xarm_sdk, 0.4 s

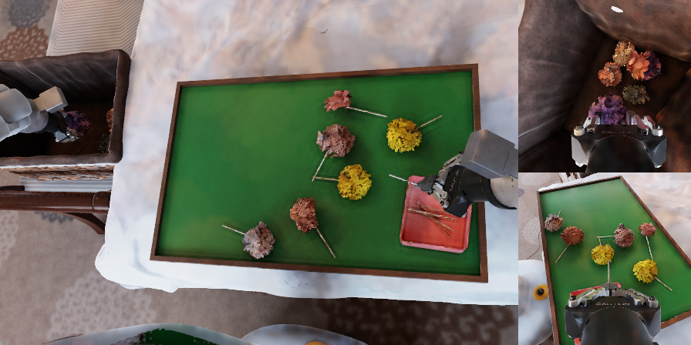R 389 -178 156, 11 56 -82, 98 -20 0, 1. L 461 689 -37, 23 22 -95, -74 -59 -31, 42. Camera 177 -186 914, 23 34 -91, 23 -93 -28
right.set_servo_cartesian([389.1, -178.0, 156.2, -179.7, -34.5, 78.5])
right.set_gripper_position(9)
left.set_servo_cartesian([460.6, 689.2, -37.4, -161.9, 1.5, -50.8])
left.set_gripper_position(351)

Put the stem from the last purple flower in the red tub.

right.set_servo_cartesian([378.8, -205.1, 126.8, -180.1, -32.4, 77.9])
right.set_gripper_position(0)
left.set_servo_cartesian([462.1, 696.2, -83.5, -161.8, 1.5, -50.8])
left.set_gripper_position(0)
